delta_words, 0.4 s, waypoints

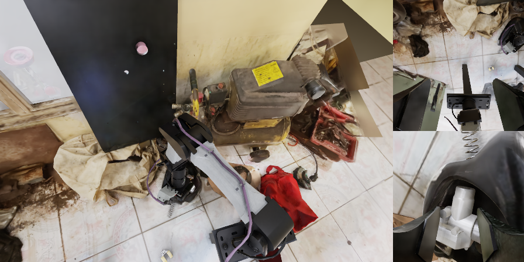R 72 954 200, 6 90 -43, -82 29 49, 51. L -332 245 145, -13 88 45, 96 0 28, 87. Camera 1014, 13 87 47, 99 -14 0

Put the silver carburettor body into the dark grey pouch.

R left 24 up 36 away 23 tipaway 3 tipleft 3 open 1 L right 0
